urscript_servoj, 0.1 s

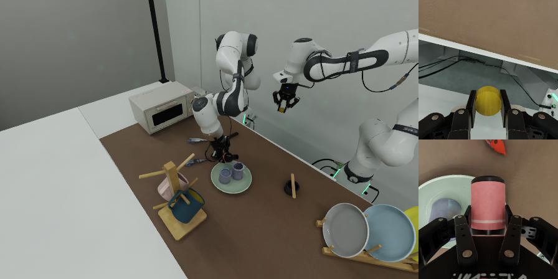R joints 17 21 11 -103 15 114 96, 496 -69 80, -28 20 -94, -93 -29 22, 50. L joints -51 -22 -26 -129 -9 110 -82, 118 -25 228, -1 -1 -100, 25 -97 1, 31. Camera 993 370 787, -49 -56 -66, -75 66 0
servoj([0.2901, 0.3661, 0.1981, -1.7996, 0.2677, 1.9930, 1.6707]) # right
rq_move(110) # right
servoj([-0.8878, -0.3839, -0.4476, -2.2486, -0.1591, 1.9121, -1.4346]) # left
rq_move(166) # left

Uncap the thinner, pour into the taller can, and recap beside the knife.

servoj([0.2099, 0.3439, 0.2370, -1.8558, 0.4650, 2.0496, 1.4828]) # right
rq_move(227) # right
rq_move(255) # left
